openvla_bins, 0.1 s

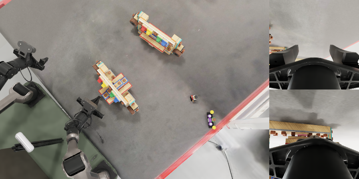R -194 50 1435, 46 -62 63, -84 -54 8, 0. L -475 -169 1321, 32 -40 86, -85 -53 7, 84. Camera 1498, 0 -14 -99

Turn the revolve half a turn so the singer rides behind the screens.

128 128 128 128 128 128 0 128 128 128 128 128 128 248
